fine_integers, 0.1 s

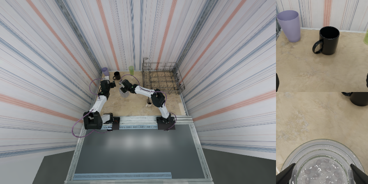R 346 178 157, 48 58 -66, 77 -64 1, 57. L 383 313 230, 92 7 -38, 9 -100 4, 91. Camera -167 -2 954, 49 0 -87, -1 -100 -1
34621,17759,15728,-23318,-11025,-10668,5680,38272,31297,23010,-25915,-1504,-17433,9100

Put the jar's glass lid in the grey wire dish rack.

34555,17690,16043,-23411,-11194,-10407,5150,38275,31298,23022,-25912,-1503,-17437,9100
